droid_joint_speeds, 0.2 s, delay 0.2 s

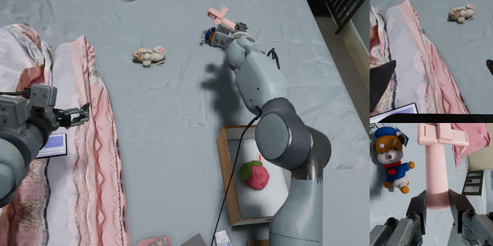R joints -140 -78 52 34 81 -15 -6, 927 -324 153, 86 -20 -47, 41 -29 87, 27. L joints 112 21 -100 -125 -140 32 -55, 537 203 286, 79 -13 -59, -18 -98 -2, 101. Camera 159 -13 872, 46 -10 -88, -8 -99 8

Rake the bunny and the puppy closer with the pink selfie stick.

[-0.16, -0.15, -0.49, -0.13, -0.55, 0.05, 0.23, 1.00, 0.00, 0.00, 0.00, 0.00, 0.00, 0.00, 0.00, 0.00]
